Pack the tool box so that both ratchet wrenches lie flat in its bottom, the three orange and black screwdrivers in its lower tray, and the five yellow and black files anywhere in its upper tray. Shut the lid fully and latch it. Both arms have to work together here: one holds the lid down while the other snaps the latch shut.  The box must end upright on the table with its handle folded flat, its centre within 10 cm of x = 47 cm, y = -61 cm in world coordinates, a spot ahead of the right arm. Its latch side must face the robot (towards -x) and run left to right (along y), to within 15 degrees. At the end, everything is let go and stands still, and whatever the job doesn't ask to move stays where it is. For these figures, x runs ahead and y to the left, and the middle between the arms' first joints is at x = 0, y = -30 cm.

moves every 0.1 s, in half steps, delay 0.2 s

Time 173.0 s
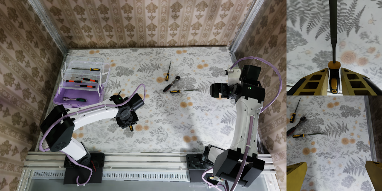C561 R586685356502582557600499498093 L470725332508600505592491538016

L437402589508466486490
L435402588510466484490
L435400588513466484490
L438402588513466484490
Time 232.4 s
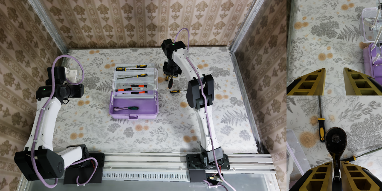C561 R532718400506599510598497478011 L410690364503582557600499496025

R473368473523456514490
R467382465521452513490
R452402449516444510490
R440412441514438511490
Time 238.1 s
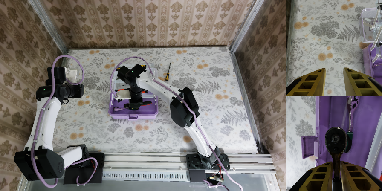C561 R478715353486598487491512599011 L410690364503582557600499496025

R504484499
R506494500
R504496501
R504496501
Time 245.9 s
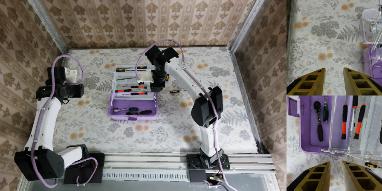C561 R504697368476597501493497600017 L410690364503582557600499496025

R584510538503496494500
R591528542499498493500
R588544539497496492500
R577552536497494492500
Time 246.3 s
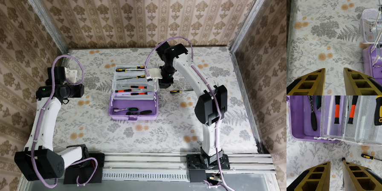C561 R514698373477597502493496600017 L410690364503582557600499496025

R567568538497494492500
R561580543499494493500
R560592548499496493500
R548582545499496493500
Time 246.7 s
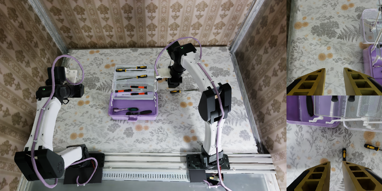C561 R525703376479598499493499600017 L410690364503582557600499496025

R544580544500496494500
R541572541503496494500
R543570537501498493500
R541566535501498493500
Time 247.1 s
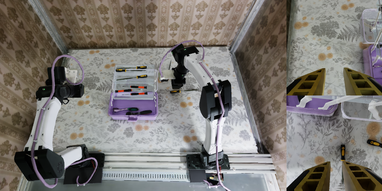C561 R530711379480598498492500600017 L410690364503582557600499496025

R537562534500498494500
R536558529499498493500
R534554528499500493500
R534554525499500493500
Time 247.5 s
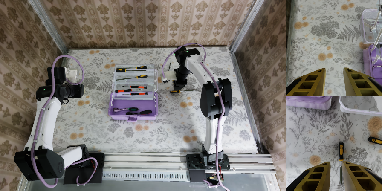C561 R533716381480598499492500600017 L410690364503582557600499496025

R534552522499500493500
R536552524499500493500
R534550522499500493500
R531546520499500493500
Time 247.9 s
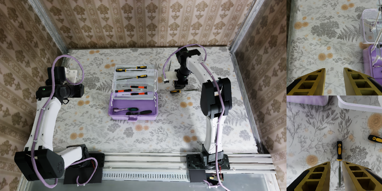C561 R535718382480598499492499600017 L410690364503582557600499496025

R528544517497500492500
R527540515497498492500
R527538515497500492500
R526538514497500492500
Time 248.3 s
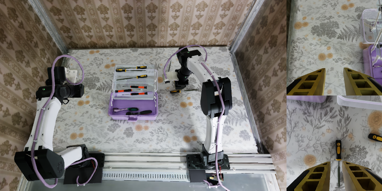C561 R535719383480598500492499600017 L410690364503582557600499496025

R527538515497500492500
R527538515496500493500
R526538514496500493500
R526538514497500492500
R526536514497500492500
R526536514497500492500
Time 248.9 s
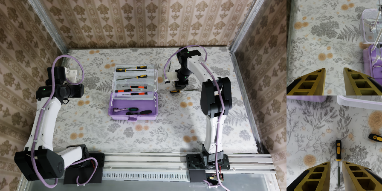C561 R535720383480598500491499600017 L410690364503582557600499496025

R526536514497500492500
R526536514497500492500
R526536514497500492500
R524530513497500494500
R517518511
R509504508
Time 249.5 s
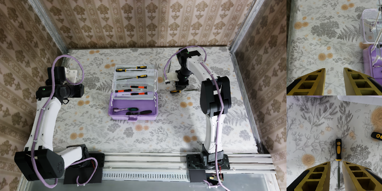C561 R537723384482598498491500600017 L410690364503582557600499496025

R503498506
R500498506
R500498506
R500498503
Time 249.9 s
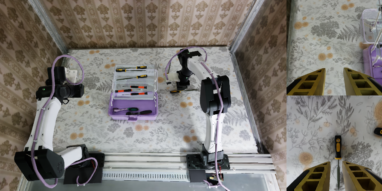C561 R539725384483598498491501600017 L410690364503582557600499496025

R500498503
R500498503
R500498503
R500498503
R501508504501500499522
R506518506501500499522
R509538506500498500512
R510554504
R513556504
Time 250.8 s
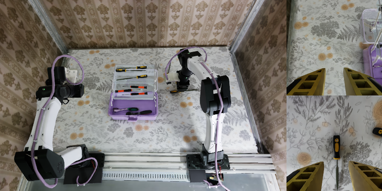C561 R539725385483599499491500600038 L410690364503582557600499496025

R509548506
R503536508
R500528508
R501526507
